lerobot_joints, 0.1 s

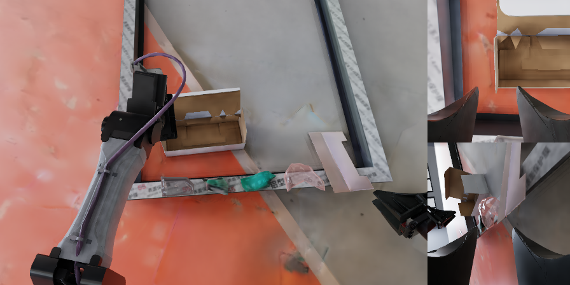R joints -43 98 54 -4 -58 35, 362 -360 134, 84 37 -40, -27 -34 -90, 41. L joints -11 129 120 -49 -10 -14, 535 152 128, 55 6 -83, 11 -99 0, 44. Camera 222 16 810, 38 0 -93, 0 -100 0
{"right_j1.pos": -43.4, "right_j2.pos": 97.6, "right_j3.pos": 54.1, "right_j4.pos": -4.3, "right_j5.pos": -57.6, "right_j6.pos": 35.3, "right_grip.pos": 47, "left_j1.pos": -10.5, "left_j2.pos": 129.1, "left_j3.pos": 120.5, "left_j4.pos": -48.6, "left_j5.pos": -9.6, "left_j6.pos": -14.2, "left_grip.pos": 51}

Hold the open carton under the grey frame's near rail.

{"right_j1.pos": -42.9, "right_j2.pos": 99.6, "right_j3.pos": 52.1, "right_j4.pos": 0.8, "right_j5.pos": -57.2, "right_j6.pos": 43.1, "right_grip.pos": 46, "left_j1.pos": -10.3, "left_j2.pos": 130.4, "left_j3.pos": 116.6, "left_j4.pos": -43.2, "left_j5.pos": -9.4, "left_j6.pos": -14.0, "left_grip.pos": 41}
